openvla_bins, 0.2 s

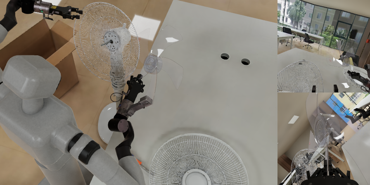R 5 -73 1529, 38 -86 34, 67 51 53, 2. L -295 -380 1592, 98 19 -2, -14 62 -77, 45. Camera 1505, 0 -57 -82

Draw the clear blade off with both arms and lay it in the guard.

142 128 122 131 130 142 1 128 128 128 128 128 128 162
